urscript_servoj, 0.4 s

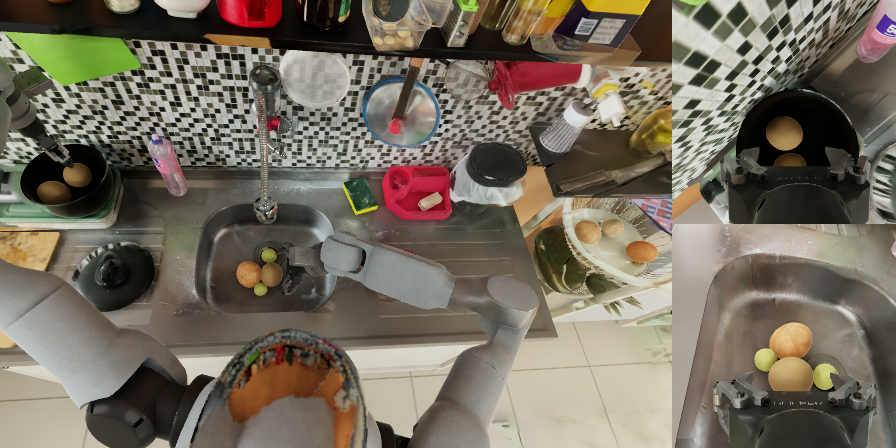R joints 10 67 -68 102 37 -37 -29, 384 149 99, 4 57 -82, 94 26 23, 95. L joints 99 41 -12 -53 -73 26 64, 461 719 301, 17 12 -98, -42 -89 -18, 84. Camera -2 -3 1113, 50 2 -87, 23 -97 11
servoj([0.1762, 1.1707, -1.1857, 1.7744, 0.6459, -0.6489, -0.5128]) # right
rq_move(17) # right
servoj([1.7208, 0.7137, -0.2172, -0.9266, -1.2757, 0.4493, 1.1104]) # left
rq_move(44) # left

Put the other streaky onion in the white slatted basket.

servoj([0.1460, 1.2388, -1.2041, 1.7296, 0.7515, -0.6410, -0.3863]) # right
rq_move(15) # right
servoj([1.7307, 0.7360, -0.1821, -0.9249, -1.3193, 0.4307, 1.1053]) # left
rq_move(43) # left
